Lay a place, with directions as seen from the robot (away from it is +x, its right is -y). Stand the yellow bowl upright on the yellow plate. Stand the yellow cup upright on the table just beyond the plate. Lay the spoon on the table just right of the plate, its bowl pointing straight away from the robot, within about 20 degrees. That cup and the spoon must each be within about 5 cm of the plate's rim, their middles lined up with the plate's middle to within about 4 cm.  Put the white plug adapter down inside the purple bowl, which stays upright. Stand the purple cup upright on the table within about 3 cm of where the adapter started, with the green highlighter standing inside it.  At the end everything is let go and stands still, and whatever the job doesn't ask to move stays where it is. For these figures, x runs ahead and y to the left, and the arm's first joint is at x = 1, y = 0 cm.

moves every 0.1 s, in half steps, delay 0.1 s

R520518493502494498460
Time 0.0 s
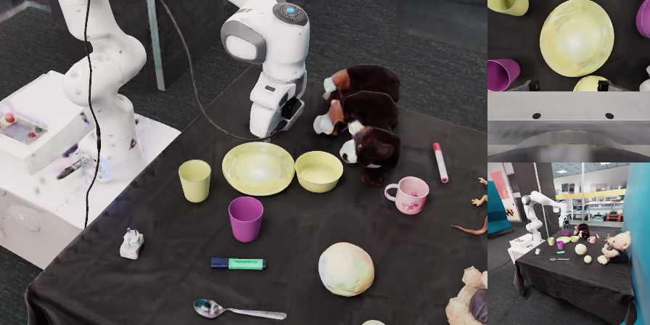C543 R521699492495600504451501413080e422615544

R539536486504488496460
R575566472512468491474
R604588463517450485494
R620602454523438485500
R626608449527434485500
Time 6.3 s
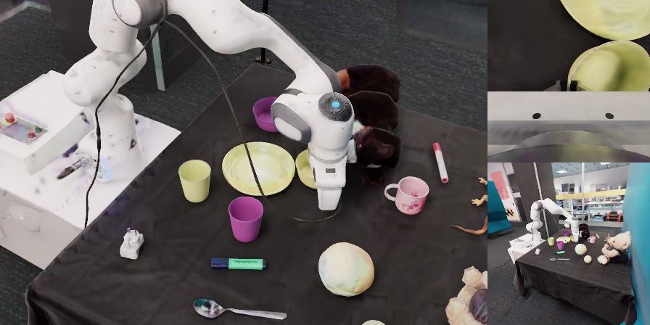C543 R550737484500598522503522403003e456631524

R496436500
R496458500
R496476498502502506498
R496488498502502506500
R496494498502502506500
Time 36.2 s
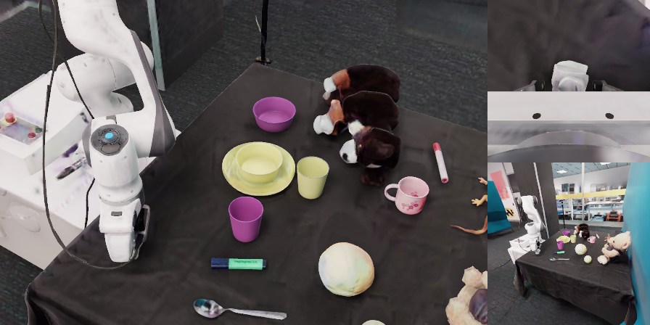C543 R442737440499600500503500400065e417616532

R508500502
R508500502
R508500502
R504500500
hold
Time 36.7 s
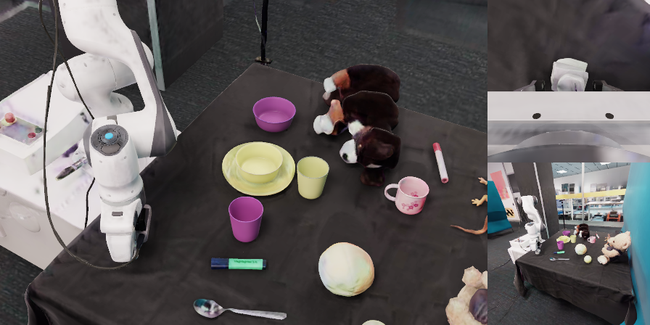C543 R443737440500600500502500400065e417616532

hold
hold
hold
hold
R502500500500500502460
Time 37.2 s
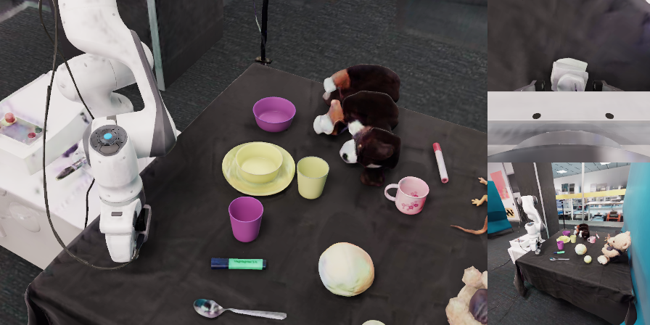C543 R443737440501600500502500400065e417616532

R502500500500500502460
R500500500500500502460
R500500500500500502464
R500498498500500502465
R500498498500500502465
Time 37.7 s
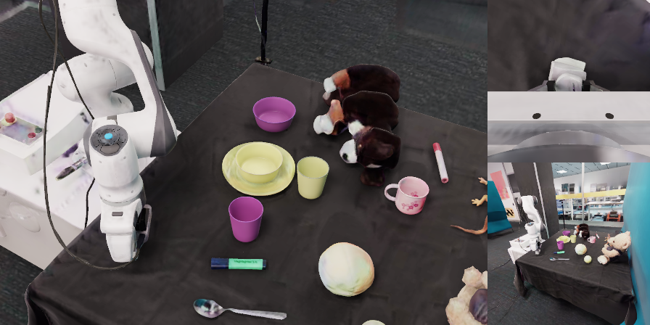C543 R443737440501600500502500400036e417616532

R500476498
R500454498
R500430500
R498412504
R498412508
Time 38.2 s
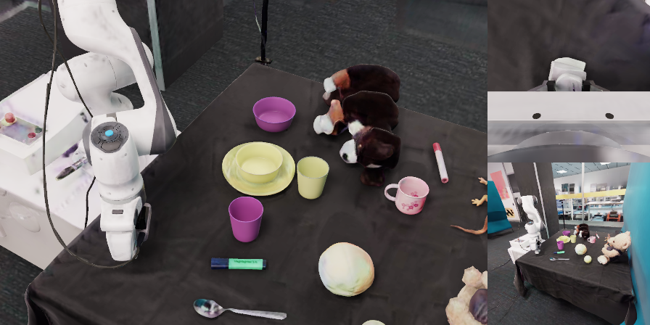C543 R443734439500600500503500400036e416616533

R497420512
R495444512
R495464512
R493478512
R493484510
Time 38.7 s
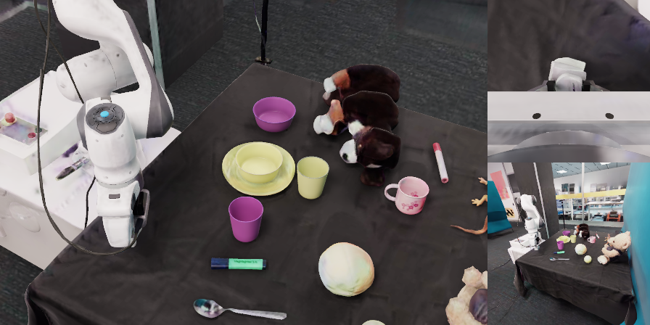C543 R444724439501600499504499400036e412615539

R493486510
R494486508
R496488506
R498492502
hold
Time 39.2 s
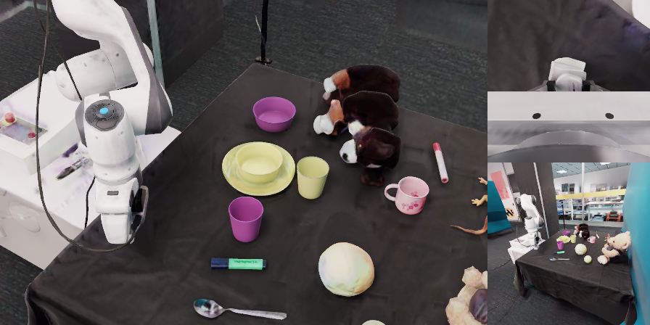C543 R443722440500600500502500400036e411615540

hold
hold
R502504500
R502504500
R502504500
R500504500
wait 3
R511488515
R524474531
R552466573
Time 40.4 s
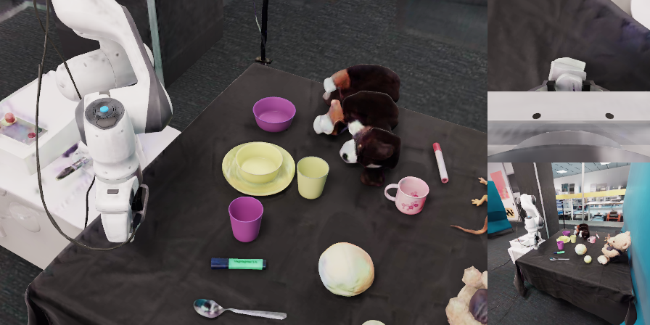C543 R443722441499600501502501400036e410615542

R578464610
R596470643
R602480661
R601486669
R599492669498500494490
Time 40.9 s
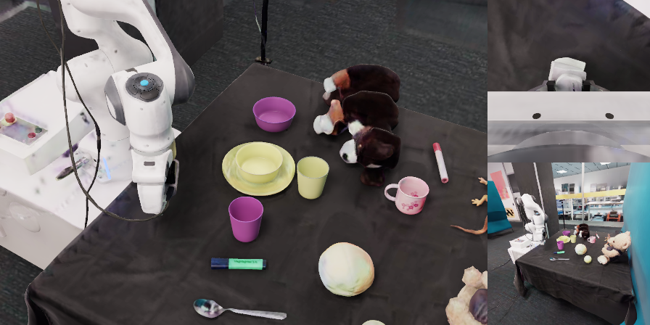C543 R459718459498600501502501400036e406615552

R599494669498500494490
R599494667500502492490
R599494665500502494490
R601494663502502494490
R600496661502502494490
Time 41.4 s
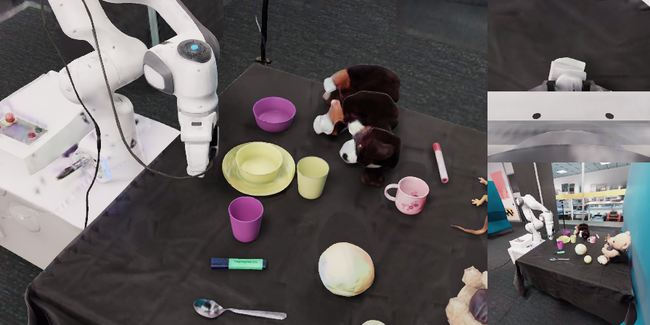C543 R480718489498600500503500400036e399618561

R602496659502502494490
R602498657
R606496655
R614496652504500494490
R622498652504500494490
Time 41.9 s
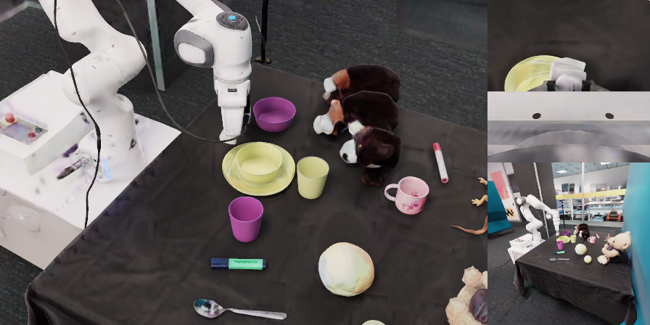C543 R497718519498600498503498400036e398618563

R626504650506502496490
R628508648506502496490
R619518634508502496490
R610524622508502498490
R584552584508502498490
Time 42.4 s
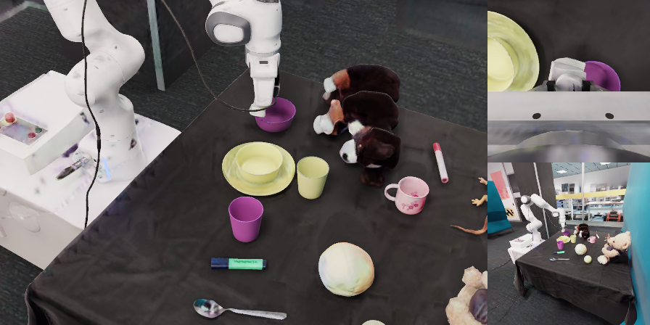C543 R514718543499600497503497400036e407616560

R561574553506500498490
R541586524506500498490
R527586511
R520570505
R516554501
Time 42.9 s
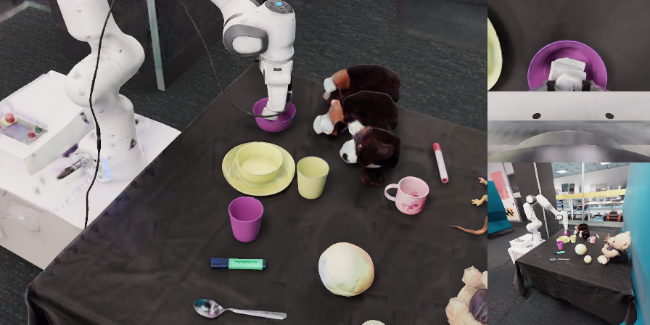C543 R523731554498600500503500400036e423616554

R512532501
R510516501
R508506502
R508500500
R508500500
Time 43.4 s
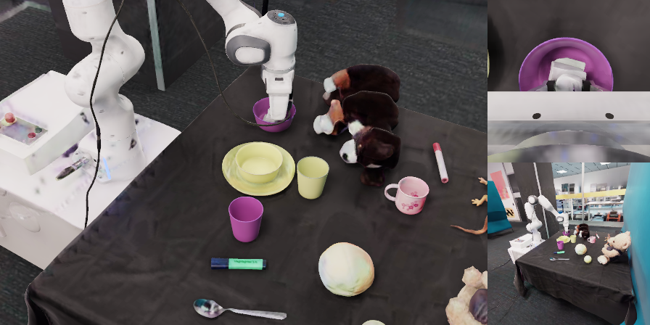C543 R524736555498600501503501400036e429616551

R506502498
hold
hold
hold
hold
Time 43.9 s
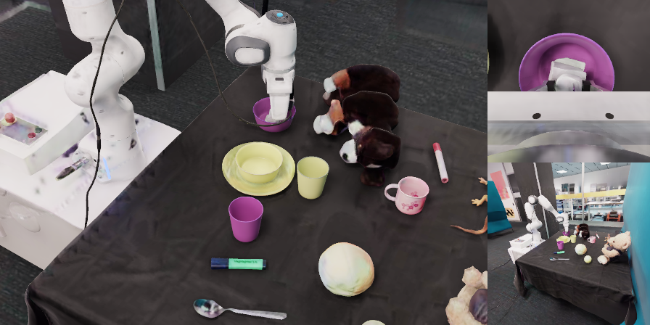C543 R525736554500600500503500400036e429616551

hold
hold
R500498502500500500519
R500498502500500500519
R500498500500500500516
hold
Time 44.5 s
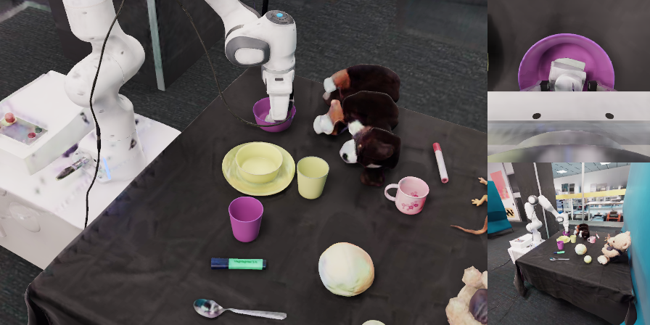C543 R525736554500600501503501400052e429616551

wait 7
R500472500
R500444500
R497416490
R489396481
R477406435500498502500
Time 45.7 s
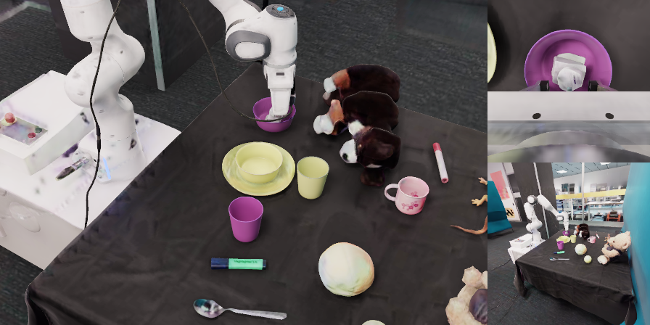C543 R526732554501600500502500400053e427616553

R465422396
R455448356498496504500
R447470335
R445484325498496504500
R443492323496494504500
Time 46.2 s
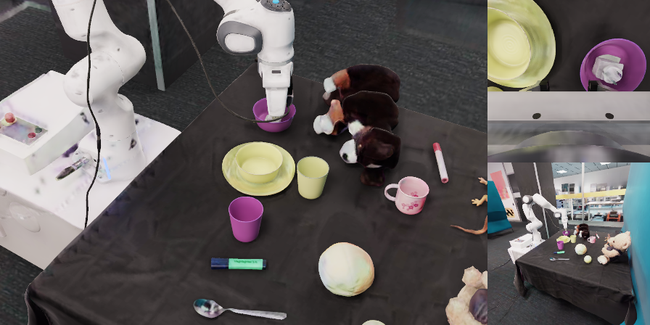C543 R522718530502600497500497400053e416615555

R445492325494494504500
R447492327492494504500
R451492326492494502500
R459492324494494502500
R467496327496494500500
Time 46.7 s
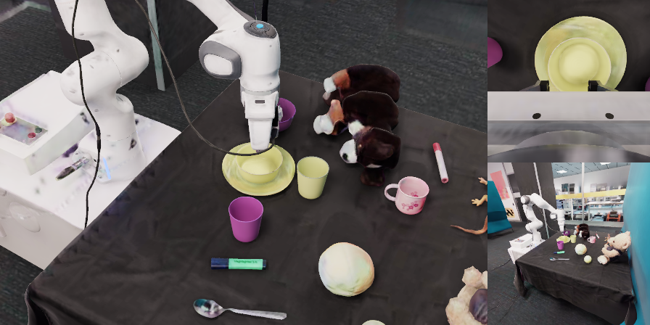C543 R512716499501600492499492400053e415615552

R475502331496492502500
R482512353498492502500
R489520370500492502500
R497528404500494502500
R502532428500494502500
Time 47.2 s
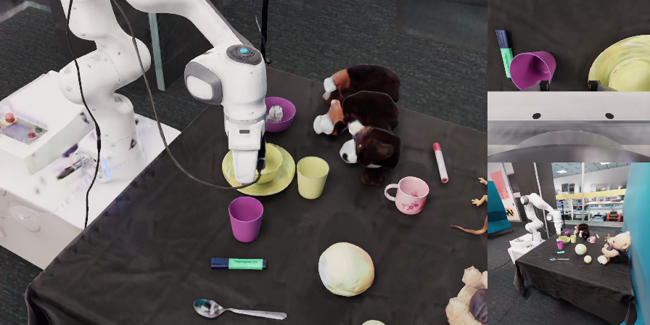C543 R504715468501599489500489401053e420615544

R506528456500494502500
R509520476502494502500
R507512486502494500500
R507506490500494500500
R506506492500494500500
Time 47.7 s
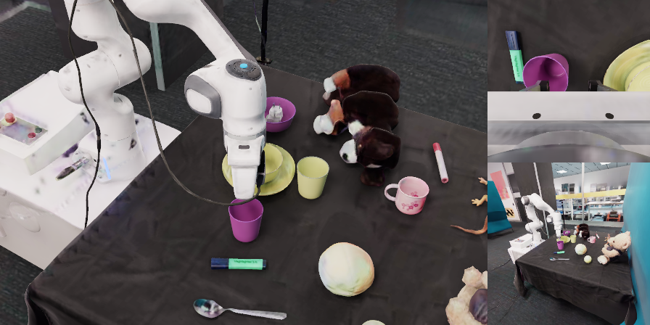C543 R504718462500599489500489401053e424616540

R504506492500494500500
R504506492
R504506494
R504504496
hold
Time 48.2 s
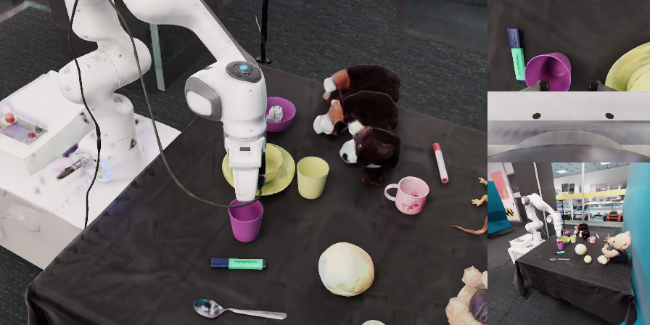C543 R504719461500599489502489401053e425616539

hold
hold
hold
hold
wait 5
R498516500500500500484
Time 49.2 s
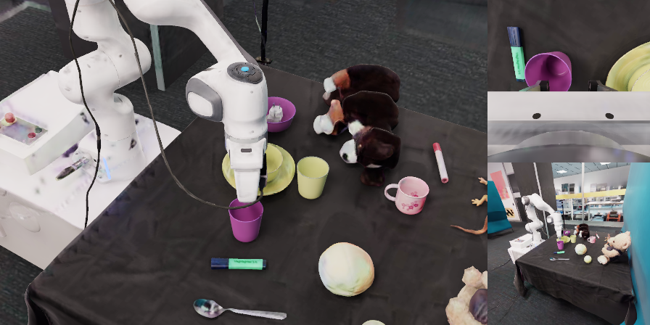C543 R505719461500599489503489401053e425616538

R498530498500500500484
R498542498500500500492
R498546498
R496538498
R496532498
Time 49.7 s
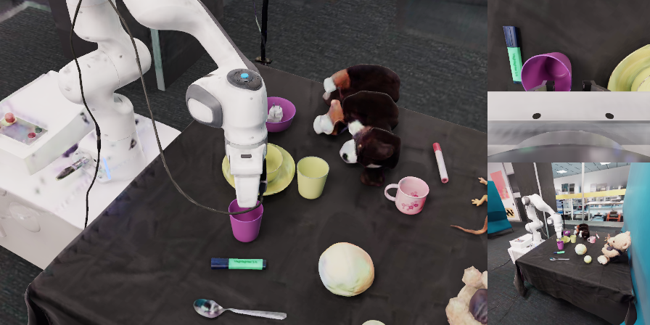C543 R505723460501599489502489401038e427616536

R496526498
R496526500
R496526500
R496526500
R496526498
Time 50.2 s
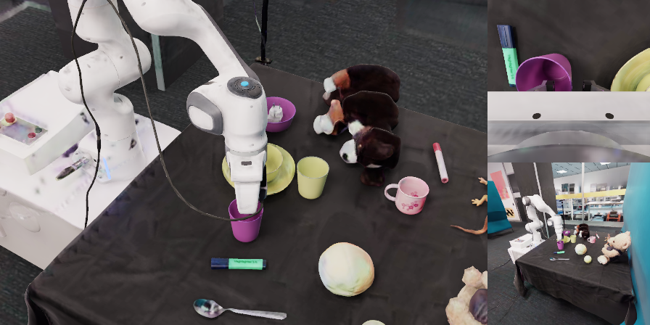C543 R505727460501599489503489401038e429617535

R496520500
R496514500
R496510500
R494508500
R494506500
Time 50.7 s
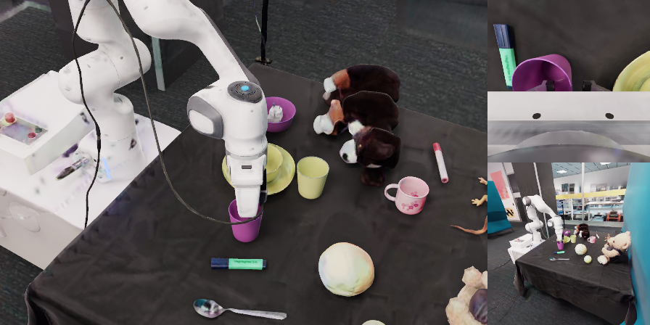C543 R505729460501599489503489401038e430617533

R494506502
R496504502
hold
hold
hold
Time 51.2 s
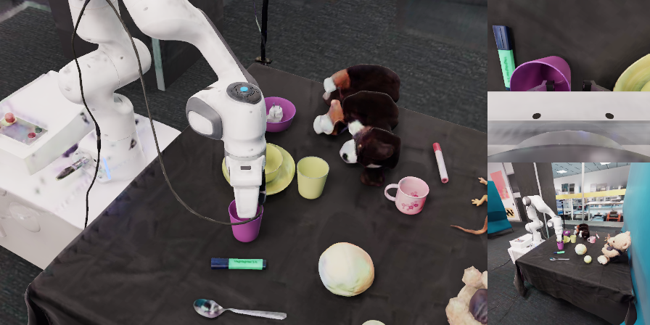C543 R505730460501599489503489401038e430617533

hold
R500500500500502500462
R500500500500500500462
R500500500500500500476
hold
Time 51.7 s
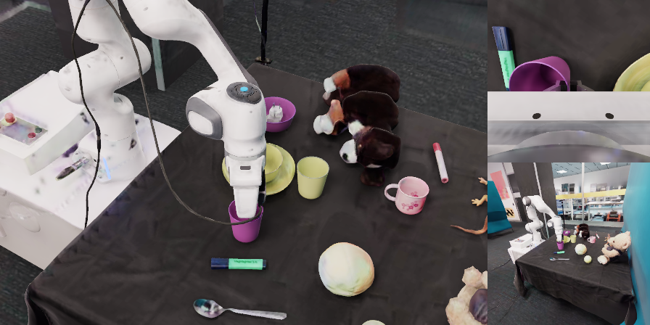C543 R504730460500599489502489401003e430617533

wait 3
R500480500
R500462500
R500442500
R500426500
R498426504
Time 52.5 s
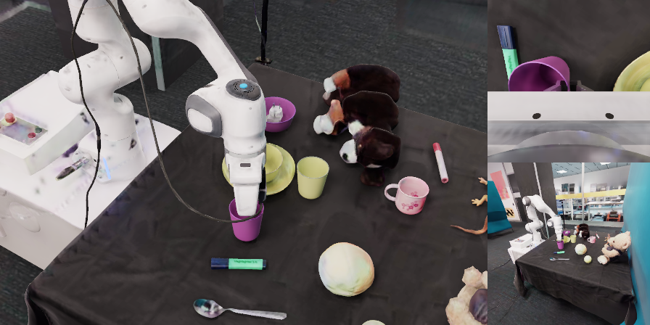C543 R505728459501599488502488401002e429617534

R496432506
R496452508
R496470508506498504498
R496482508506498504498
R498488508506498504498
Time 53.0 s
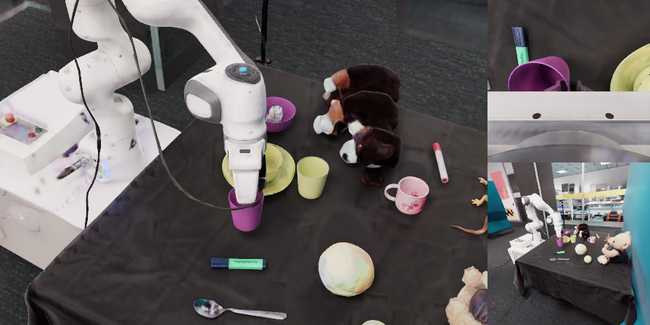C543 R505719459502599486502486401002e425616538

R498488506506498504498
R498488506506498502498
R500488506
R502490506
R500494504
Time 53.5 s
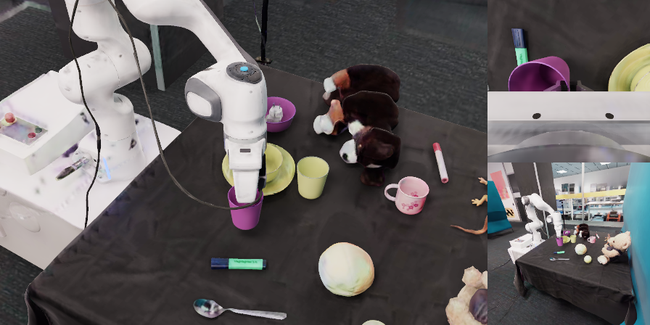C543 R504718459500599488502488401002e425616538

hold
hold
hold
hold
R478496497
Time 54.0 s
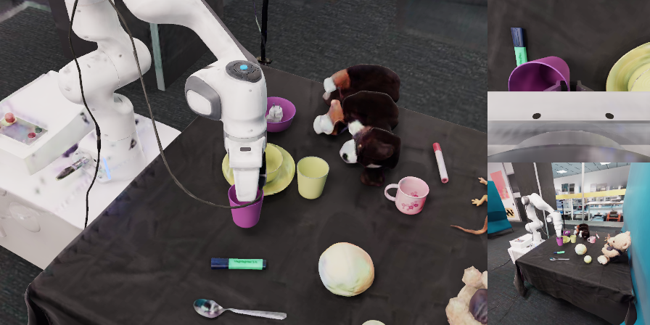C543 R505717460501599489503489401002e425616538

R456492492
R409492483
R369496477
R336502474
R323508477
R321512481
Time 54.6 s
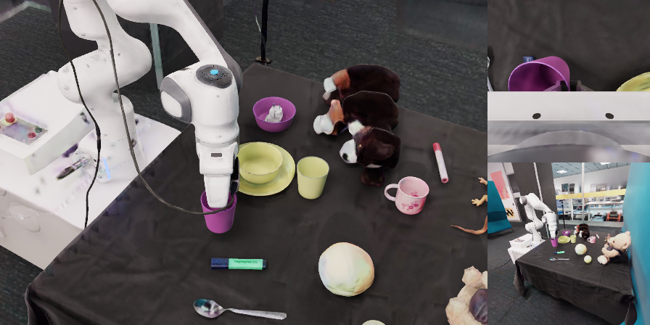C543 R487717454500600491502491400002e418615542

R323514481
R329516481494498498498
R335518479492498498498
R357526479490498499498
R377532480490498499498
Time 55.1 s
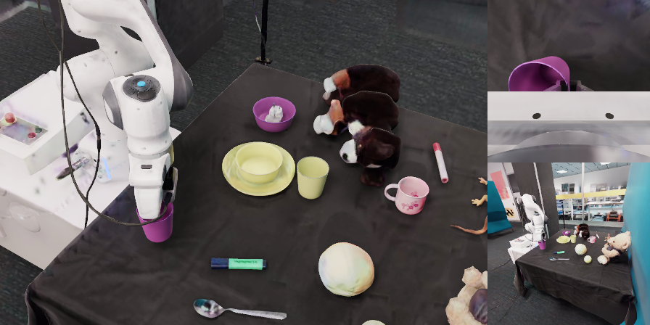C543 R454719450500600493501493400002e408615549

R419544488492498498498
R454554492492498500498
R482550495492498500498
R494548492492498502498
R495534490492498502498
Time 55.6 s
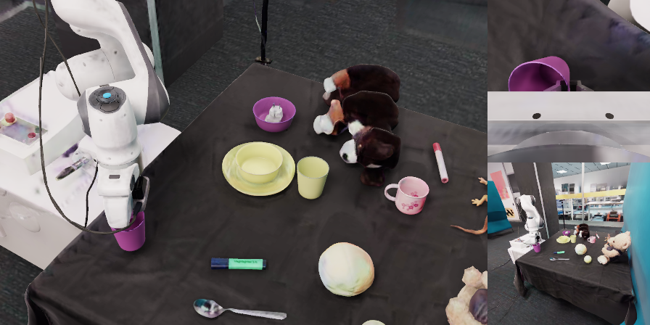C543 R442726449501600492501492400002e406615550

R495522488494498502498
R495514488494498502498
R495510488494498500498
R495508488492498500498
R495508488492498500498
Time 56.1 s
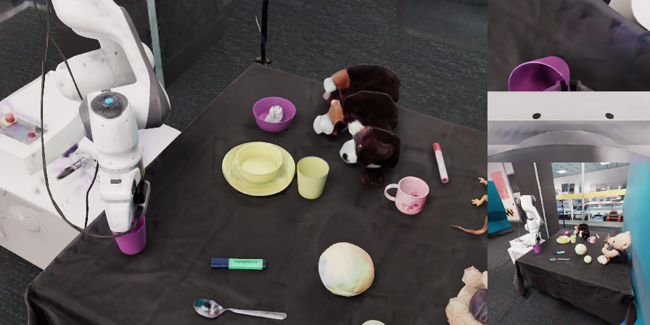C543 R442728449501600492502492400002e407615548

R498508492
R498508496
R500504498
hold
hold
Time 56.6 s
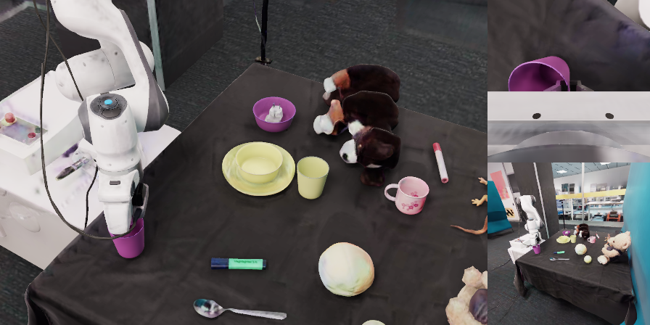C543 R441729448501599489503489401002e408615546

hold
hold
hold
R500498502500502500532
R502498502500502500532
R502498502500502500523
